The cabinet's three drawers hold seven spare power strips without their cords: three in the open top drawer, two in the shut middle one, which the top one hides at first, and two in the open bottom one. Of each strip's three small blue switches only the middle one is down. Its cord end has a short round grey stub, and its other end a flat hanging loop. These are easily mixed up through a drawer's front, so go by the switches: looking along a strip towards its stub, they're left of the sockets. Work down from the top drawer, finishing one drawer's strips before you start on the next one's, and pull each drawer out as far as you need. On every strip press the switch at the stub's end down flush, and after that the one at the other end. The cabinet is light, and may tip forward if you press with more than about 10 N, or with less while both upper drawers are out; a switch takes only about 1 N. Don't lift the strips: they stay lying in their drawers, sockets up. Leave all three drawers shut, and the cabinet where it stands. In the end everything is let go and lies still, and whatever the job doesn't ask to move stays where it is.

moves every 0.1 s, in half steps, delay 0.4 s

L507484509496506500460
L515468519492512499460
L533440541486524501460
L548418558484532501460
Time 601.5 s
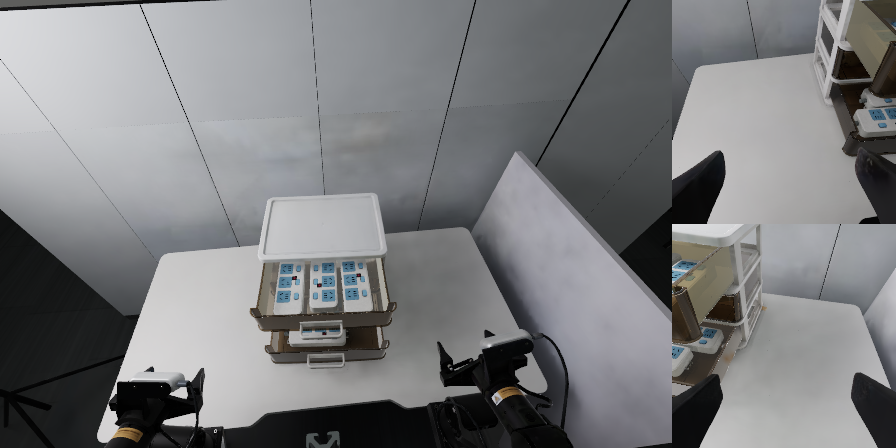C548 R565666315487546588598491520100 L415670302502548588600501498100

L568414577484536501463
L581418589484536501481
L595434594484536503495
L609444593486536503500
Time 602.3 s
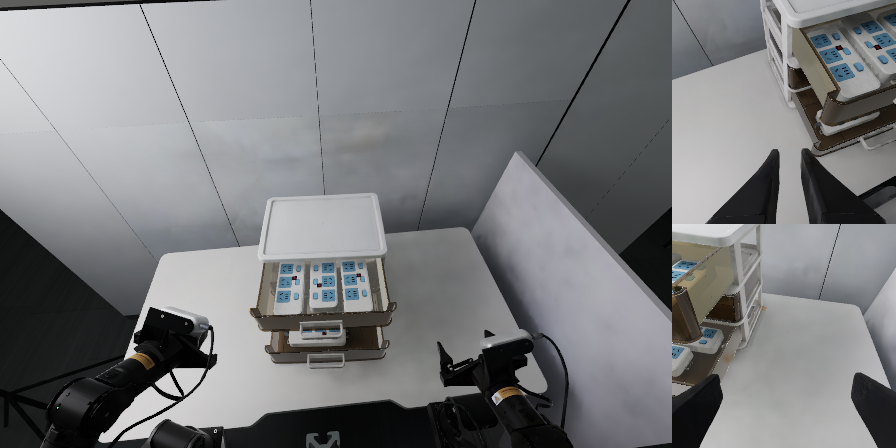C548 R565666315487546588598491520100 L431654319524565572595500468016

L626512554490522505500
L619520545490520505500
L602528536489516507500
L590530529492512505500
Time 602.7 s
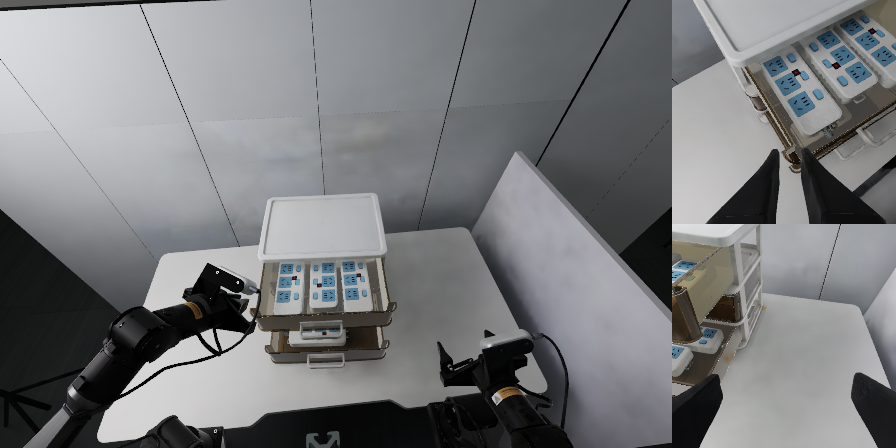C548 R565666315487546588598491520100 L451652332533573560588500452016

L579538522490508505500
L573546520489506507500
L559544517489504507500
L547538514492502505500
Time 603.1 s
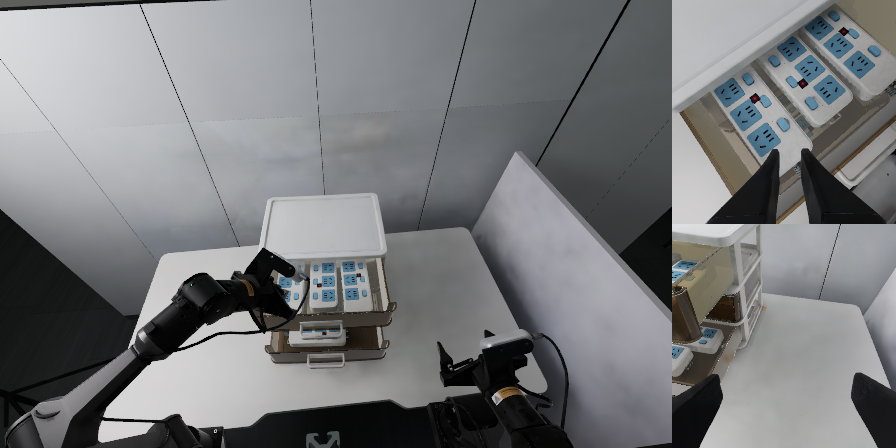C548 R565666315487546588598491520100 L469658339534580549581501442016

L529518510
L520502506
L514492505
L512490505
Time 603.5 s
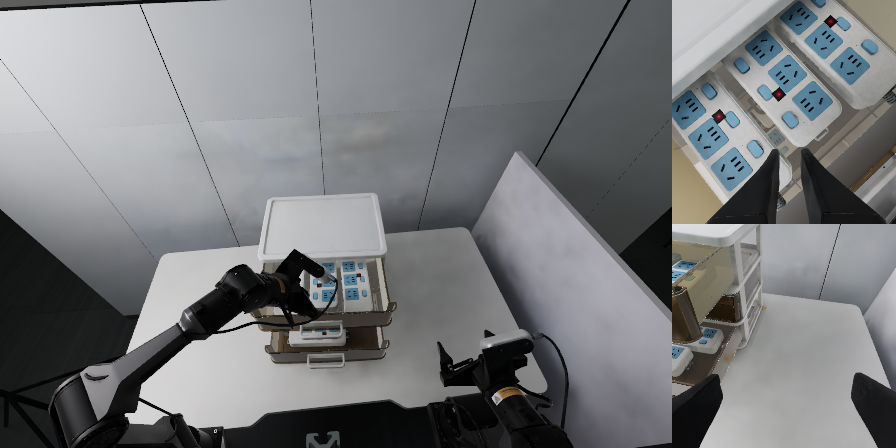C548 R565666315487546588598491520100 L478667341531586541579500439016

L512490505
L512490505
L510494505
L506496502
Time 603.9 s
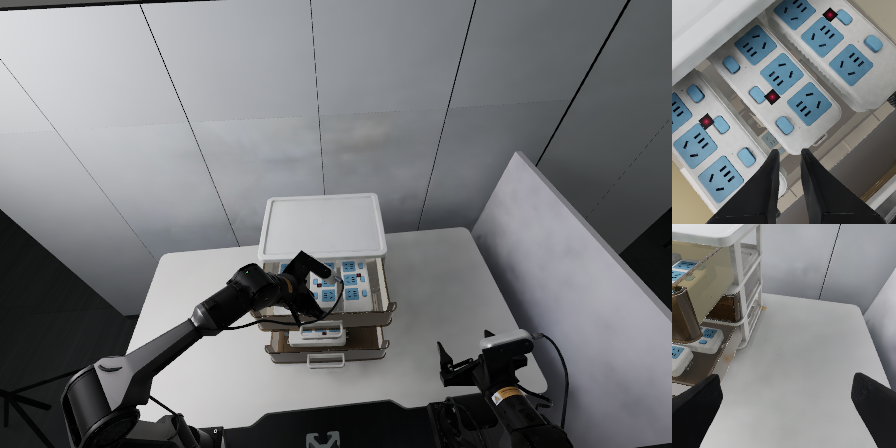C548 R565666315487546588598491520100 L480669342530587539579500439016

hold
hold
hold
hold
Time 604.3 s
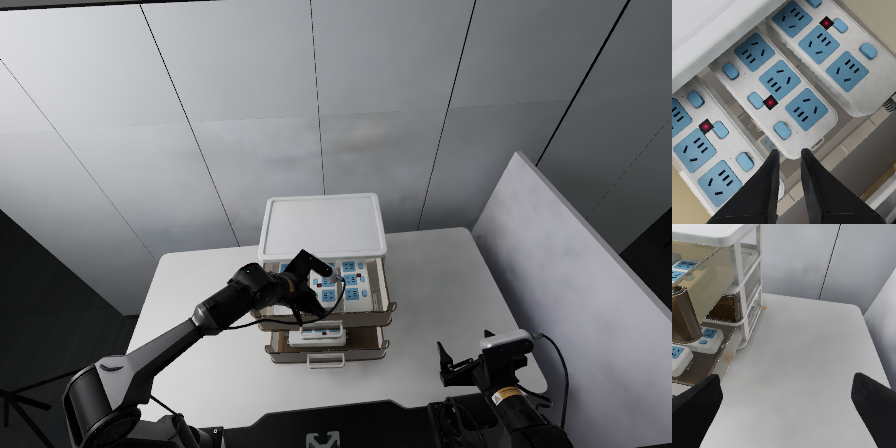C548 R565666315487546588598491520100 L481668342531586540579500439016

hold
L499502486
L500502472
L499502458
L496502452
L494502449
L492504447
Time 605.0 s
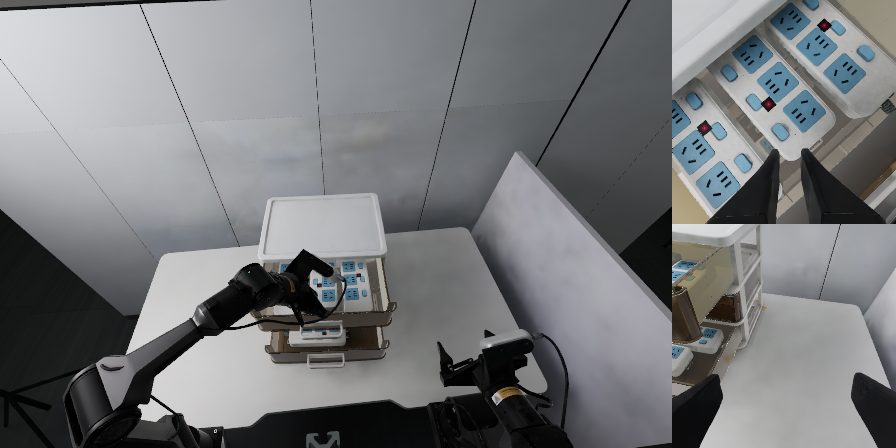C548 R565666315487546588598491520100 L482668341531586540579500439016

L492506449
L492510451
L489512465496500506500
L486514477496500506500
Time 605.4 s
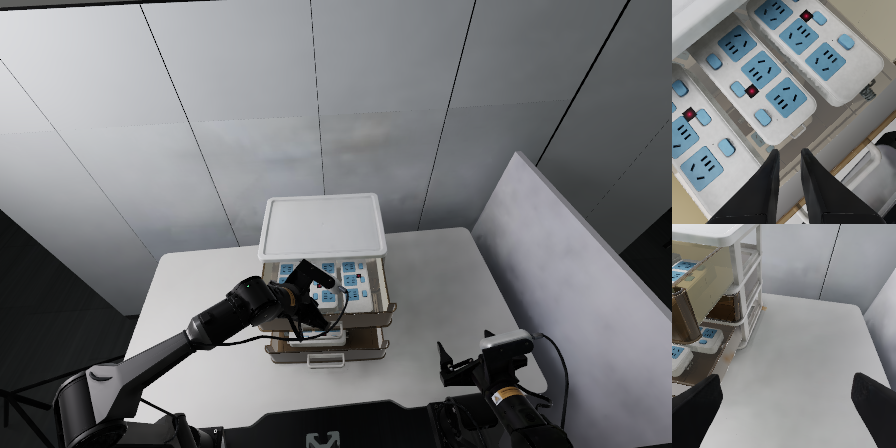C548 R565666315487546588598491520100 L483667335532585541579500439016

L485514487496498506500
L487512489496498506500
L487512491496500506500
L487512491496500506500
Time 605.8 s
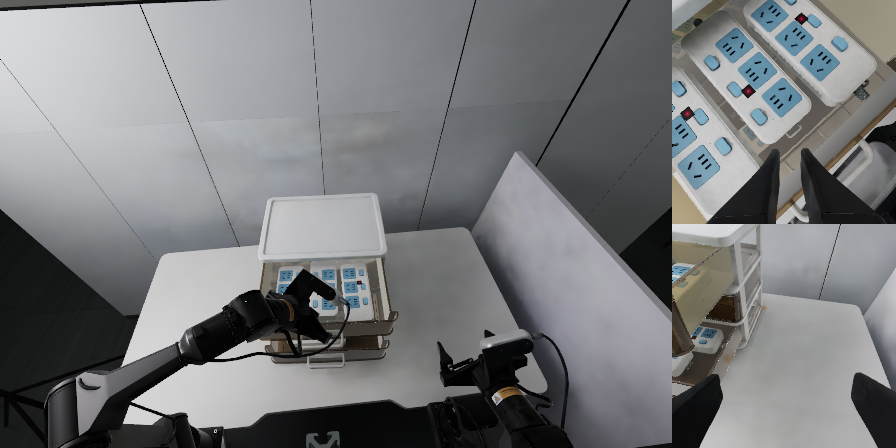C548 R565666315487546588598491520100 L484667329533585542579500438015

L487512491496500506500
L488512493
L492510495
L496506498
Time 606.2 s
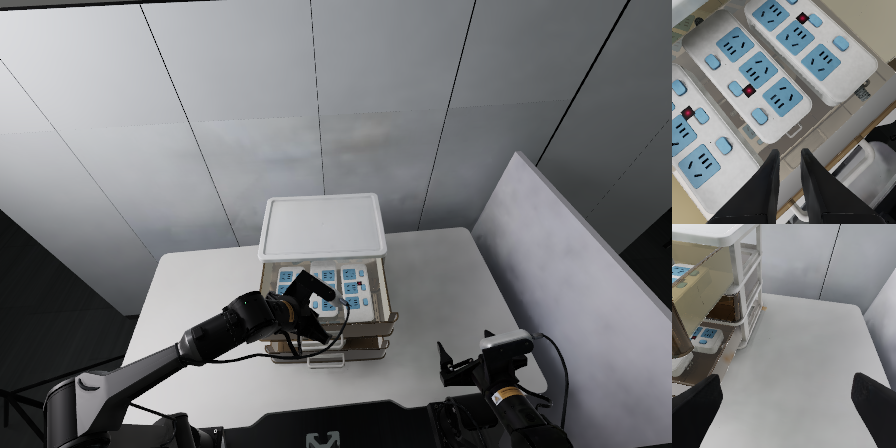C548 R565666315487546588598491520100 L483667329533585542579500439015

hold
hold
hold
hold
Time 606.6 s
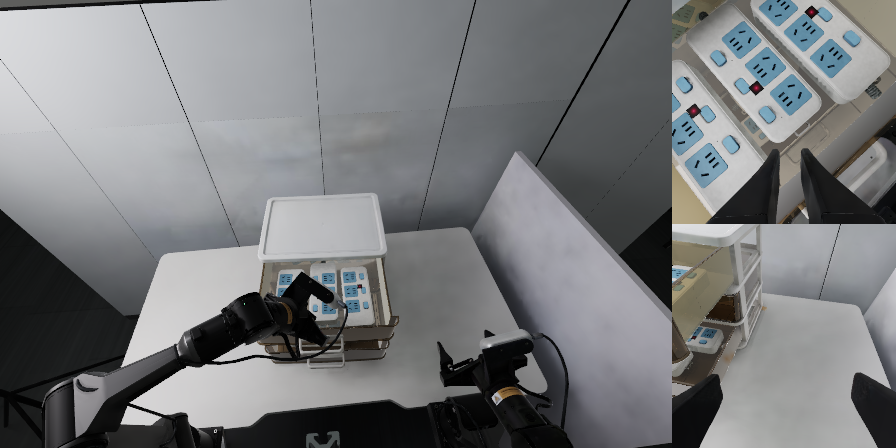C548 R565666315487546588598491520100 L482668328530586541579501439015

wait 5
L514494503498494494500
L525490508497490492500
L559482519491482483500
L586476527486476477500
L614478533486478477500
L628486536488482479500
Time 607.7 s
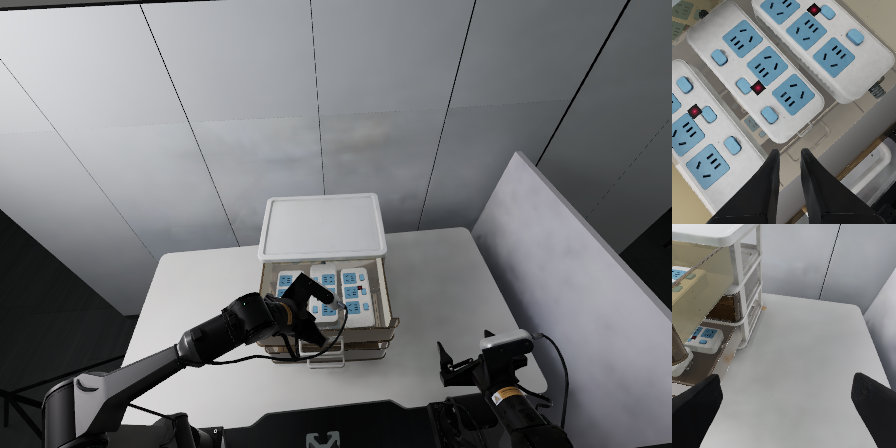C548 R565666315487546588598491520100 L482668328530587540580500440015

L628500534489486483500
L620508531491488485500
L590512523495492492500
L565514517496496496500
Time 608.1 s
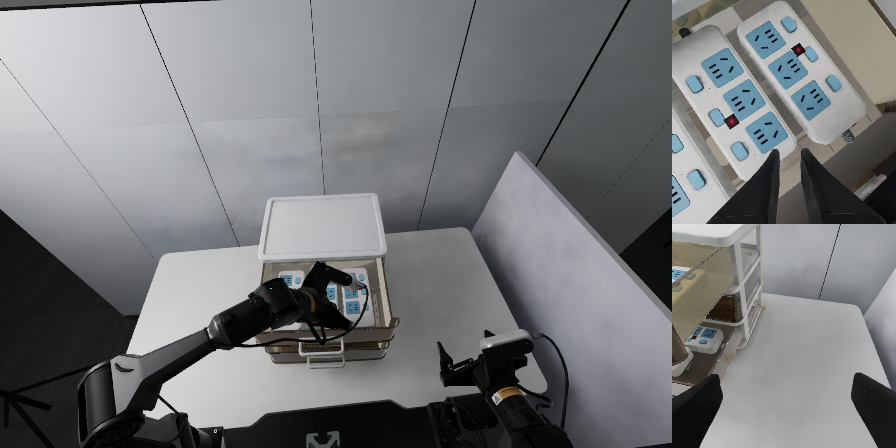C548 R565666315487546588598491520100 L496667332534586537586488450015

L535506509
L518496503
L510490499
L508486499
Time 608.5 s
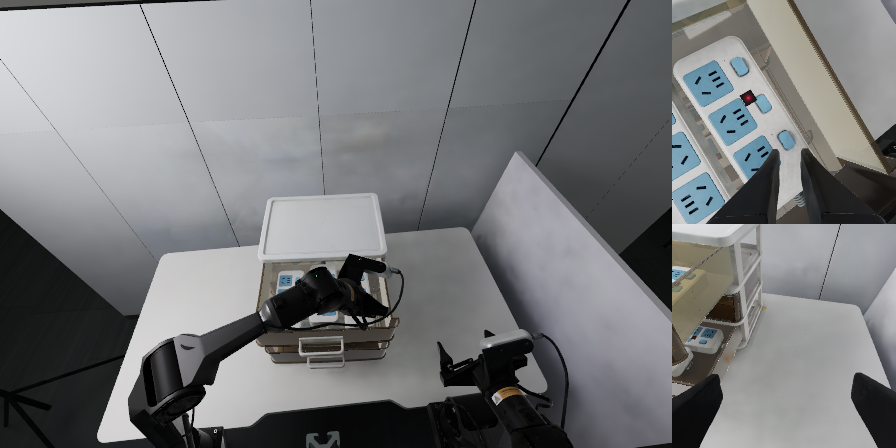C548 R565666315487546588598491520100 L514670338536587534587481455015

L508486499
L506490500
L502494500
hold
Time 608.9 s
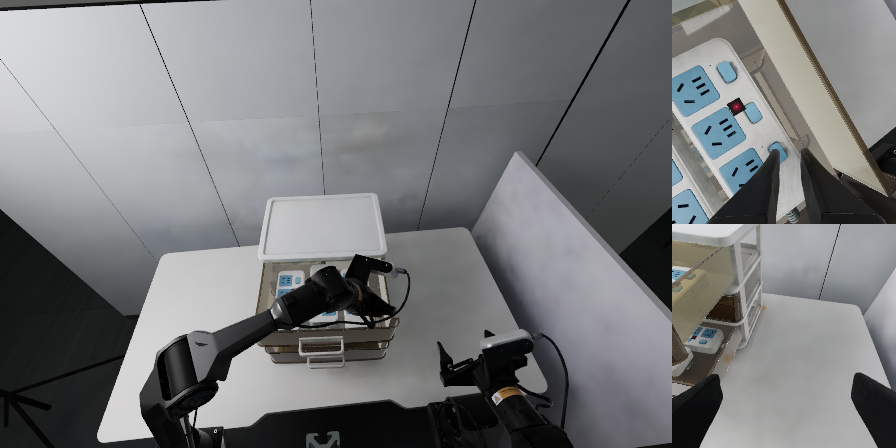C548 R565666315487546588598491520100 L517672338536587534588481456015

hold
hold
L498510500500500502500
L498524500498500506500
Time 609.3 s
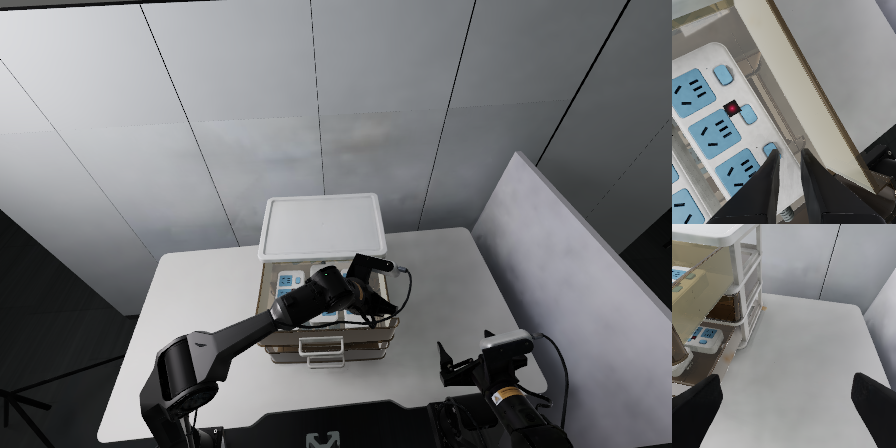C548 R565666315487546588598491520100 L518671338537586534588480456015

L498528500498500506500
L498532502497500508500
L496530500498500506500
L496526500498500506500
L496520500
L498514502
L498512502
L498510502
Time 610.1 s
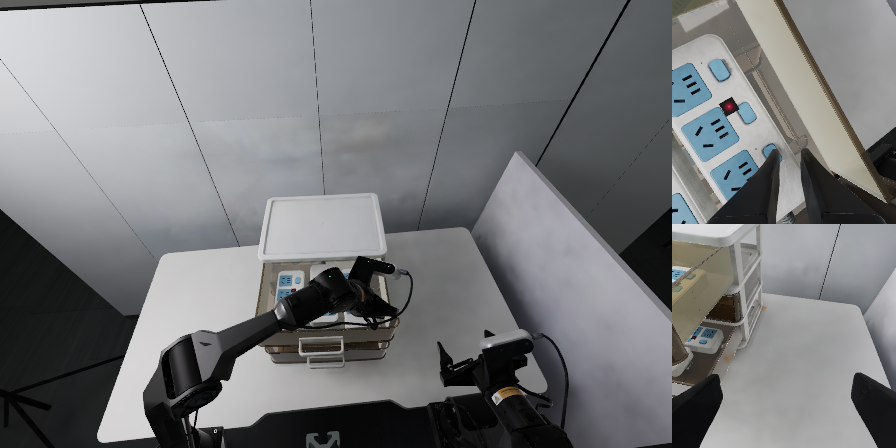C548 R565666315487546588598491520100 L518674338535588533588481457015

L498510502
L498510502
L498510502
L498510502
L498508500
L498506500
L498504500
hold
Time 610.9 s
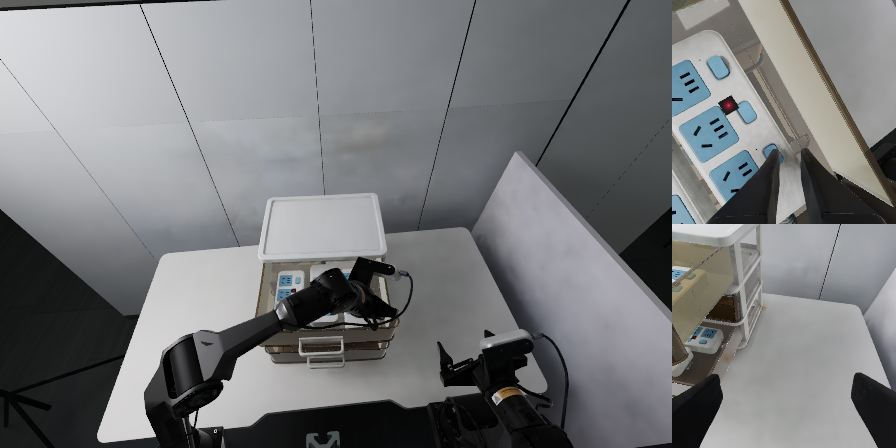C548 R565666315487546588598491520100 L518675338534588532588481457015

hold
hold
L498472500504500494500
L498442500507500487500
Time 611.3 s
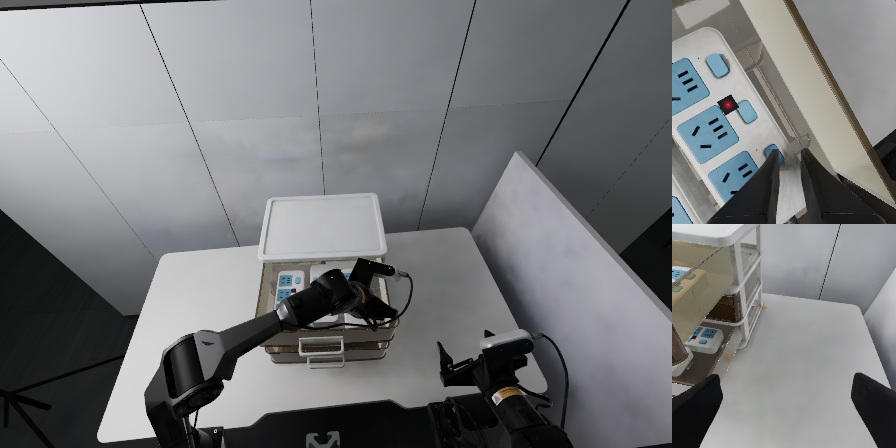C548 R565666315487546588598491520100 L517676338534588532588482457015

L498444502507500488500
L500450504507498488500
L500462522511492491500
L501466538515486491500
L500464578519476487500
L501466614521468486500
L499482612517472487500
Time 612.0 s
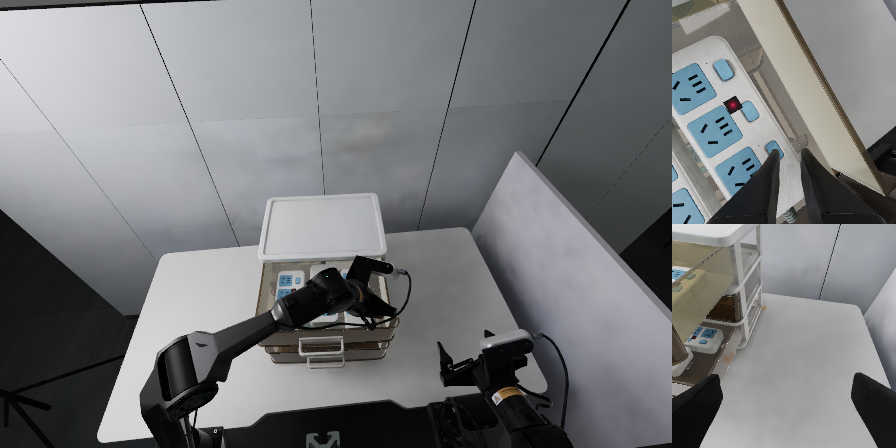C548 R565666315487546588598491520100 L517672338536587534588481457015

L496496598511478493500
L500494558506488494500
L502484528504494494500
L503476512505498492500
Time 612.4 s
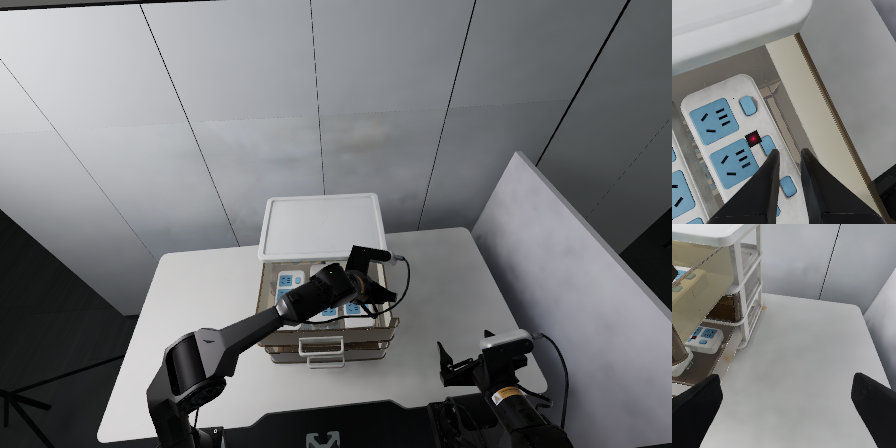C548 R565666315487546588598491520100 L517671349533583545592482466015

L503472508505498492500
L503474508505498492500
L503474508503498492500
L504476506502500494500
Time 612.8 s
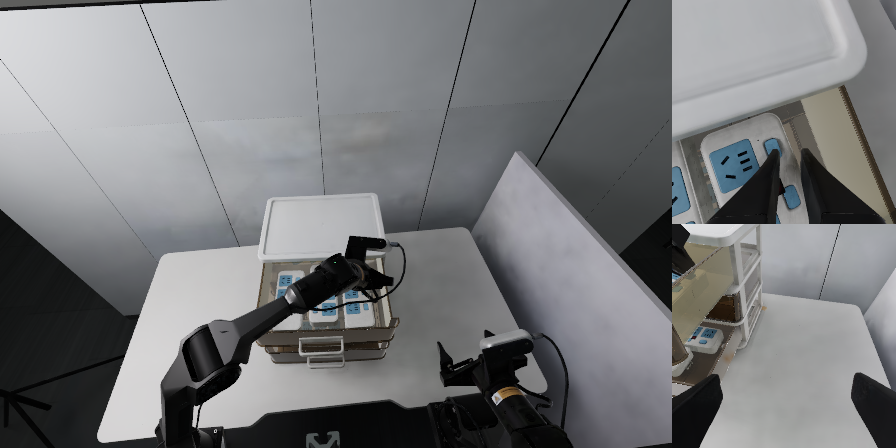C548 R565666315487546588598491520100 L516674359529582549594483472015

L502482504
L500492502
hold
hold
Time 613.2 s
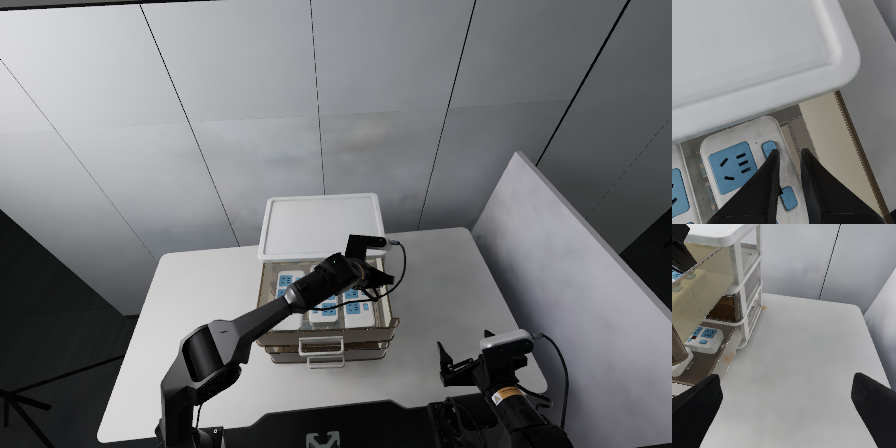C548 R565666315487546588598491520100 L517672359531581550594482472015

hold
hold
hold
hold
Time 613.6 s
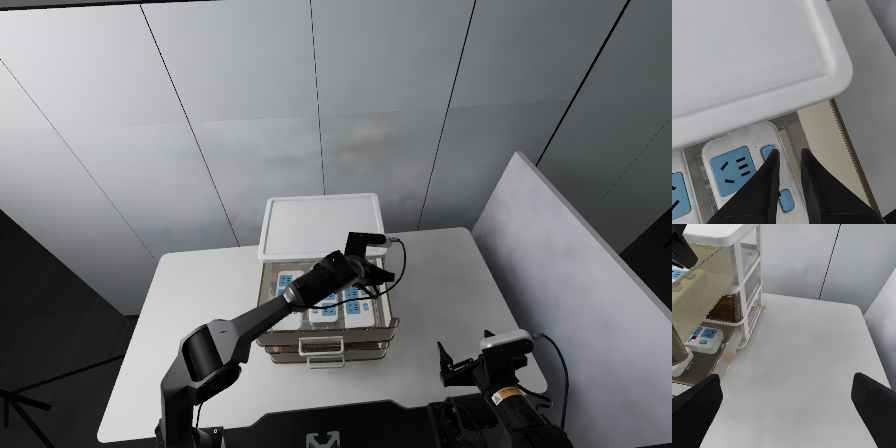C548 R565666315487546588598491520100 L517671360532580551594481472015

hold
L494512500498498502500
L490524501498498506500
L492530501496498506500
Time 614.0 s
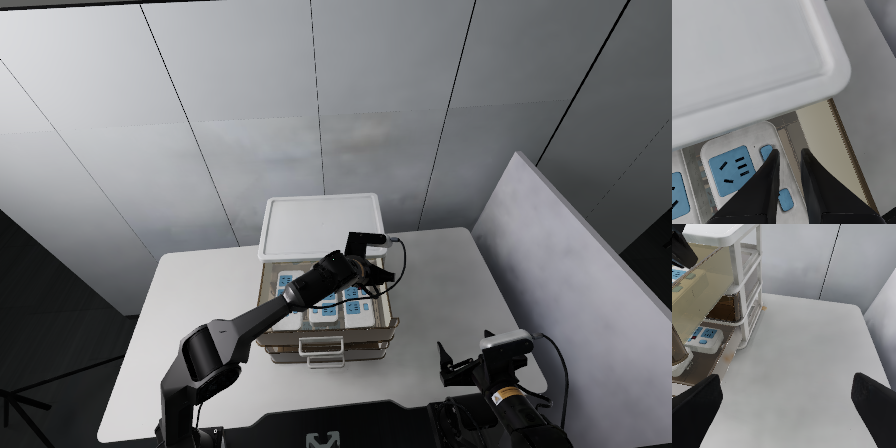C548 R565666315487546588598491520100 L517671360532580551594480472015

L494534500495498508500
L496532500495500508500
L498534500495500508500
L498532500496500506500
L496528500496500506500
L496526500498500506500
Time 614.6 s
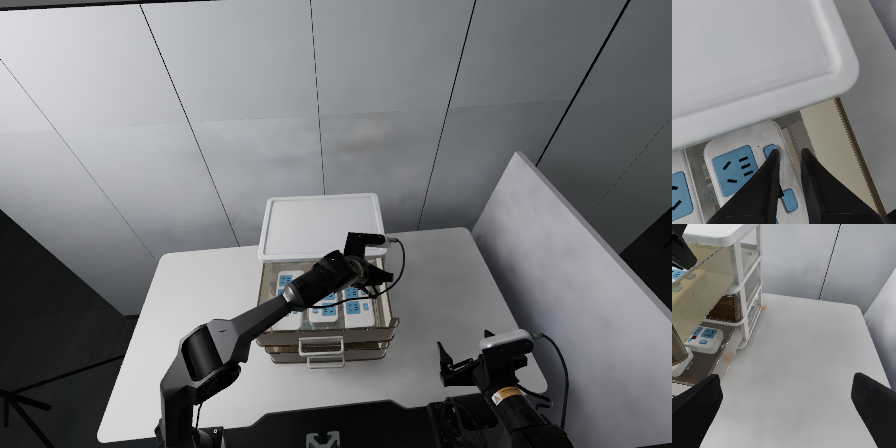C548 R565666315487546588598491520100 L516672360531581550594481472015

L496524498
L498524498
L498522498
L500516500
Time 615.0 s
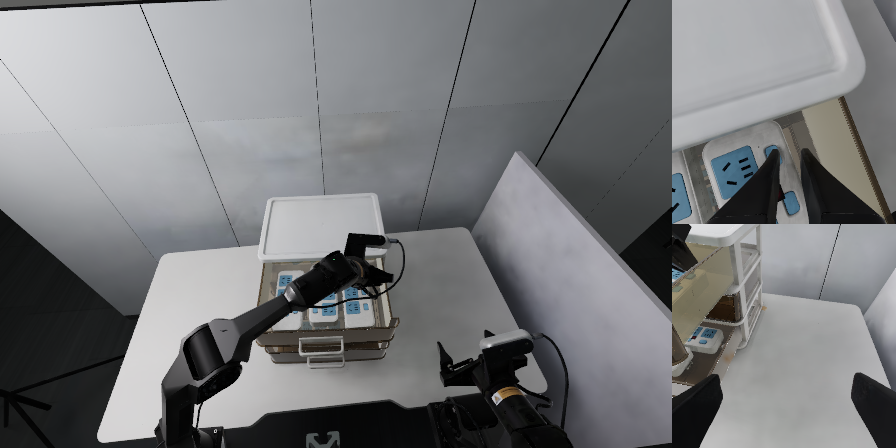C548 R565666315487546588598491520100 L516673360530581550594481473015

L500512500
L502508500
L500506500
L500506500
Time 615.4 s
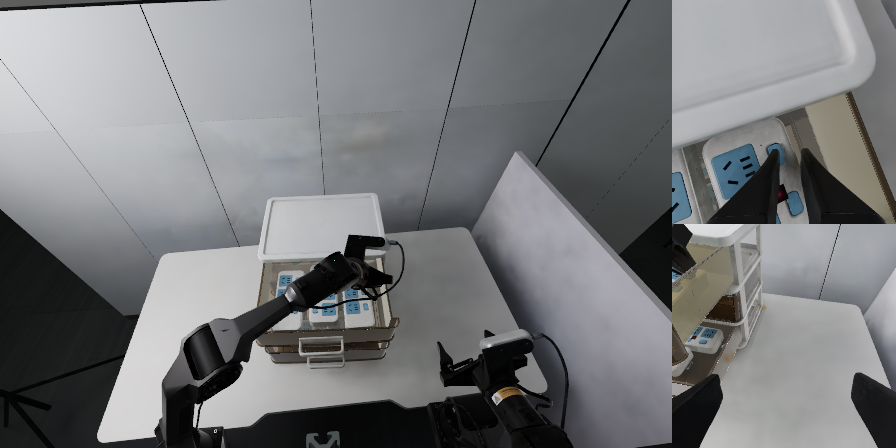C548 R565666315487546588598491520100 L516675360529582549595482473015

L500504500
hold
hold
hold
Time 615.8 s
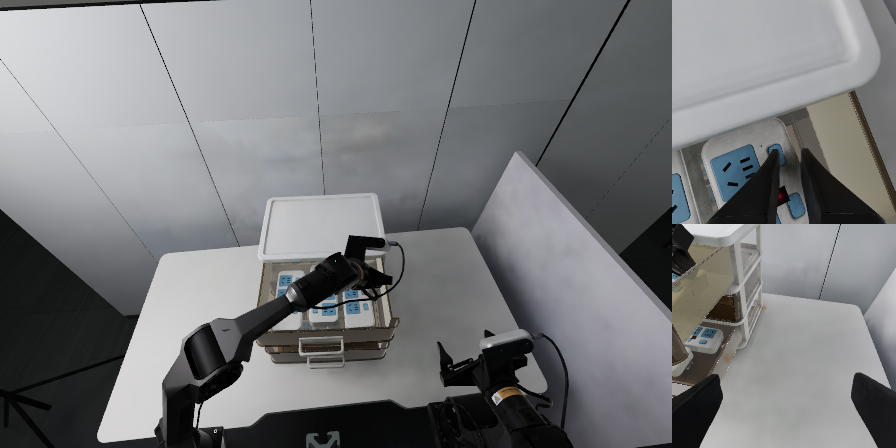C548 R565666315487546588598491520100 L516675360529582549595483473015

hold
L498470500502498494500
L498438500507498488500
L496438500507498488500
L496440500507500488500
L480450500505500490500
L464460499502502494500
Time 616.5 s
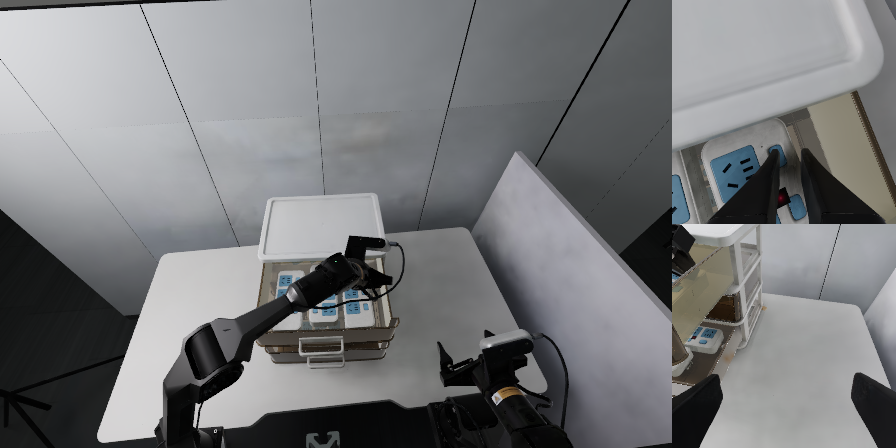C548 R565666315487546588598491520100 L516676360529582549595483473015

L428466496
L402470496500502498500
L382480495498502498500
L374488494496500500500
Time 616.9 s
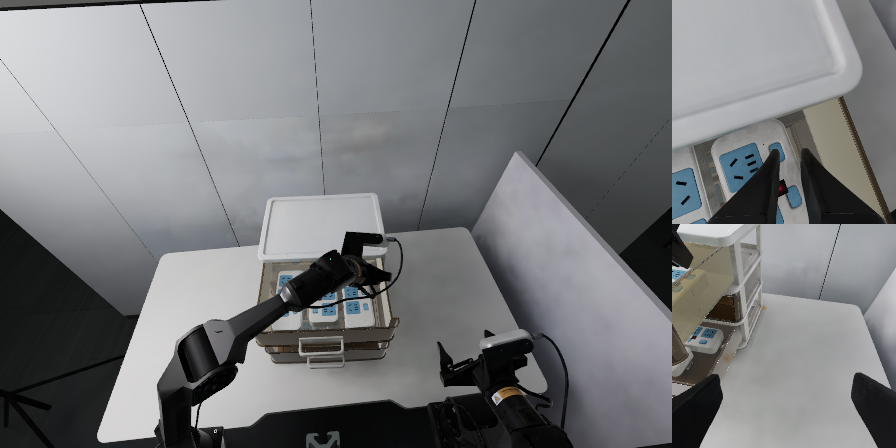C548 R565666315487546588598491520100 L514670360531580551594481473015

L402500494496500500500
L432510495496502500500
L468502498
L492492497500504494500
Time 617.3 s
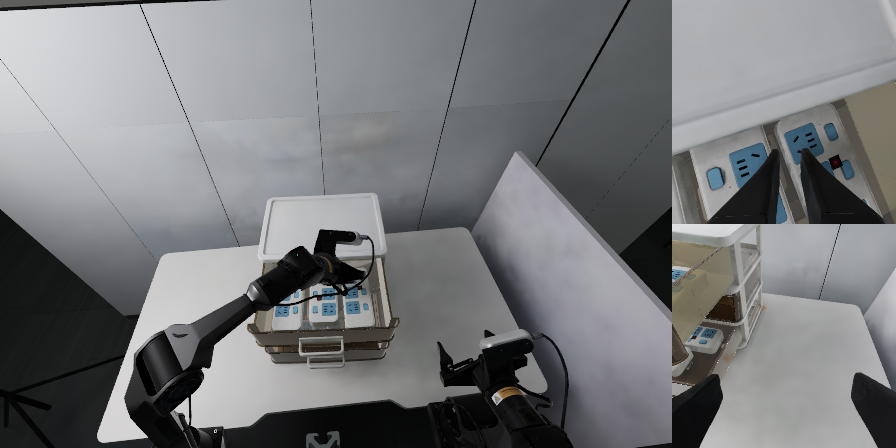C548 R565666315487546588598491520100 L497669359529582549595482473015

L502482498502502494500
L504480498504502494500
L502480498504500494500
L502480500502500494500
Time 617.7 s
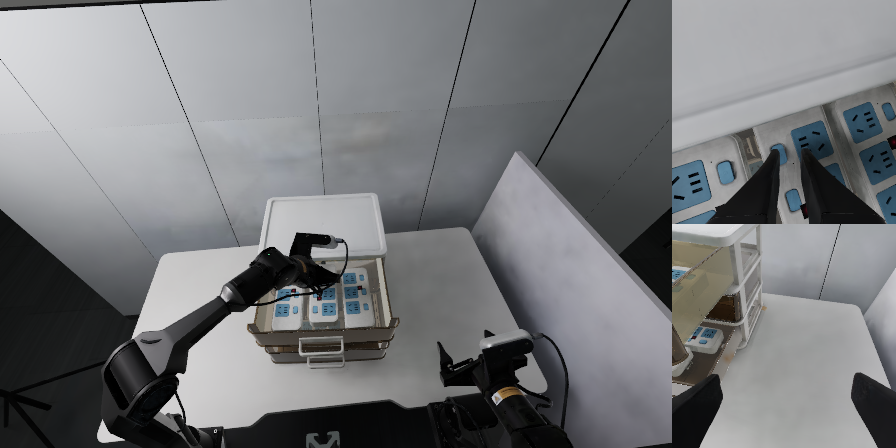C548 R565666315487546588598491520100 L485672358527585546595484474015

L504484500
L502490500
L502490500
L502492502
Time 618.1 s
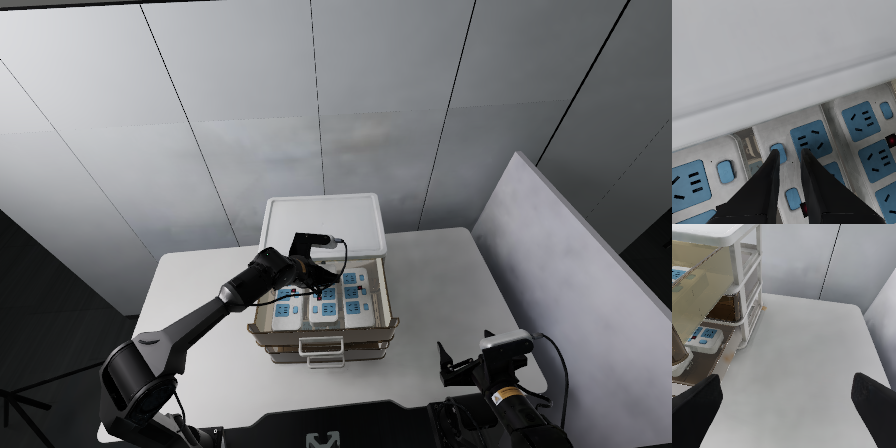C548 R565666315487546588598491520100 L485672358528584546595483474015

L502494502
hold
hold
hold
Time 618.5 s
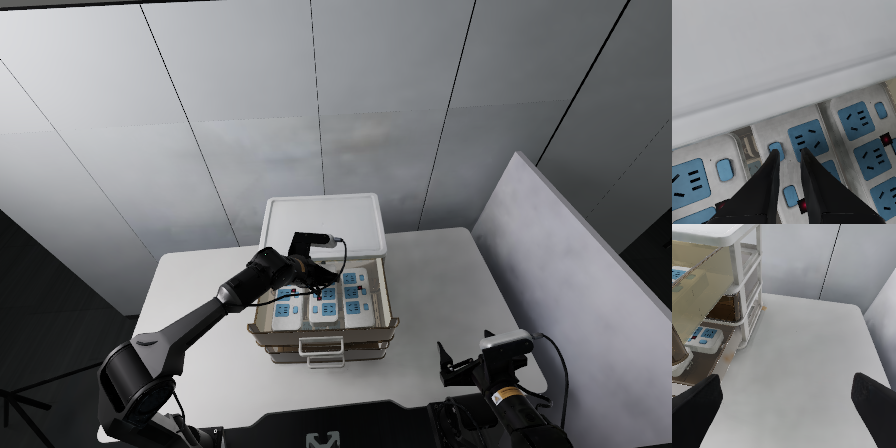C548 R565666315487546588598491520100 L485671358529584547595482474015

hold
hold
L498518498498500504500
L498534496494502506500
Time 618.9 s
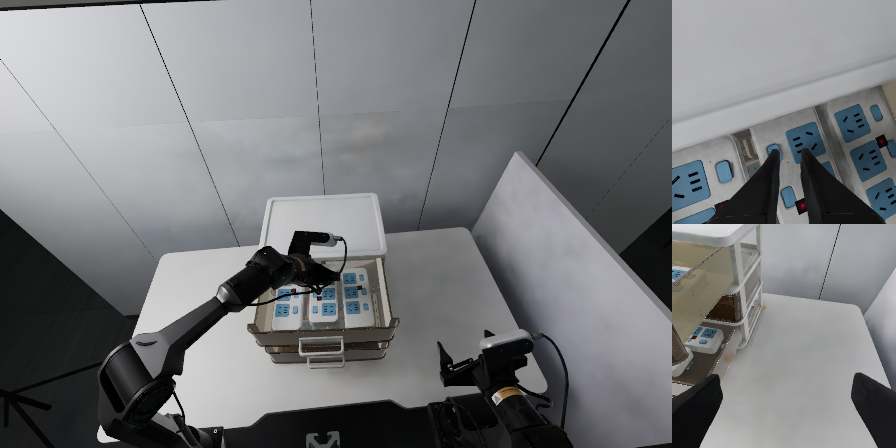C548 R565666315487546588598491520100 L485670358529583547595482474015

L498538496493502508500
L498542496491500507500
L498538498494500506500
L498534498494500506500
L498528498496500504500
L500522498
L500520498
L500518500
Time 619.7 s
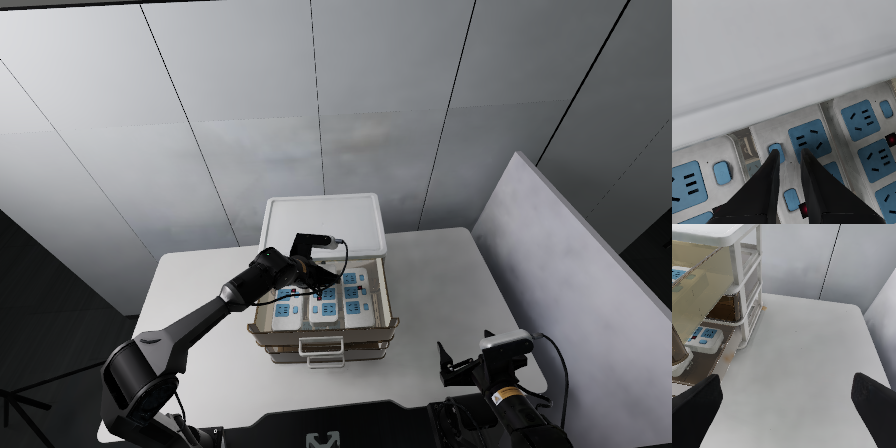C548 R565666315487546588598491520100 L485673358528585545595483474015

L500518500
L500518500
L500514500
L500508500
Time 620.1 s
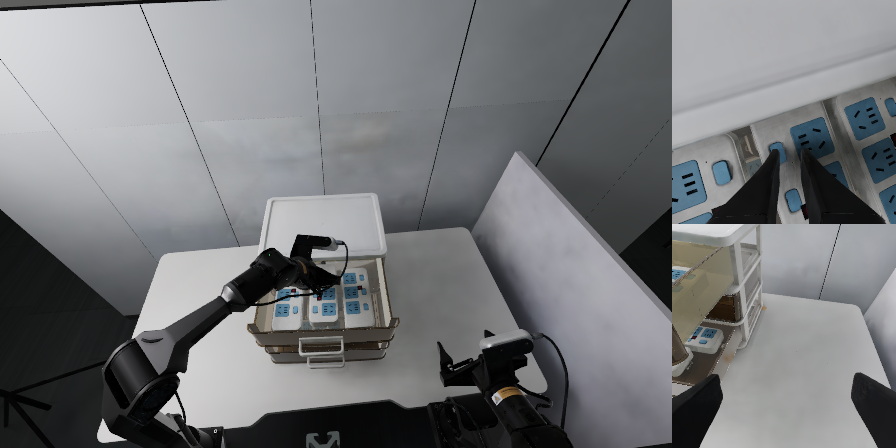C548 R565666315487546588598491520100 L485674358527585544595483474015

L500508500
L500506498
L500506498
hold
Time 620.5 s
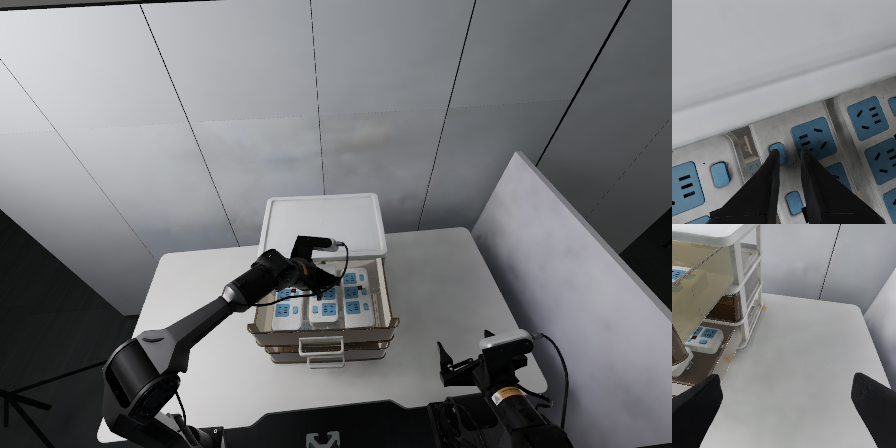C548 R565666315487546588598491520100 L485675358527586544595484474015

hold
L498472498504500496500
L498442498511500491500
L498446496509500491500
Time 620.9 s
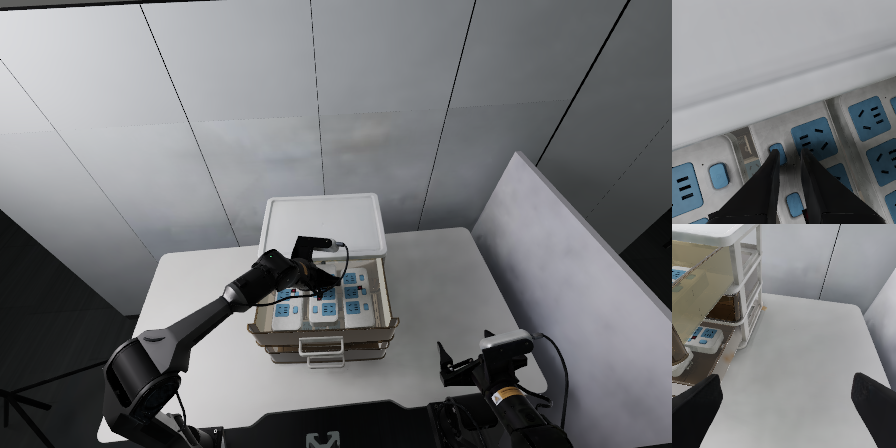C548 R565666315487546588598491520100 L485676358527586544595484474015

L500454494509500493500
L502466474504504496500
L502474454500508498500
L502480418492516499500
L504488392484522501500
